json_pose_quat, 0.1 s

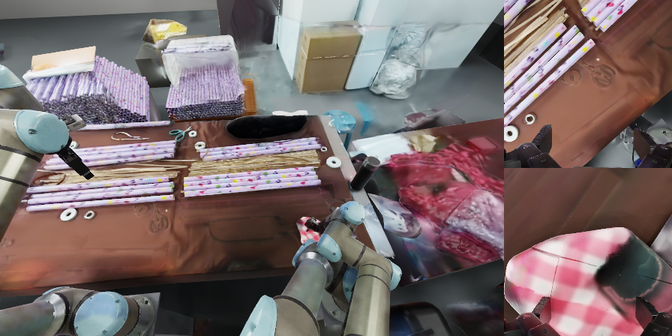R 234 -354 21, 12 13 -98, -66 -73 -18, 88. L 371 447 424, 0 0 -100, -68 -73 0, 87. Camera -86 -55 955, 62 -4 -79, -9 -100 -1
{"right": {"position": [0.234, -0.354, 0.021], "rotation": [0.084, -0.929, 0.360, -0.034], "gripper": 0.088}, "left": {"position": [0.371, 0.447, 0.424], "rotation": [0.002, -0.930, 0.368, -0.001], "gripper": 0.087}}

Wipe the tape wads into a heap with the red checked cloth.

{"right": {"position": [0.236, -0.375, 0.021], "rotation": [0.084, -0.929, 0.359, -0.034]}, "left": {"rotation": [0.002, -0.930, 0.368, 0.000]}}
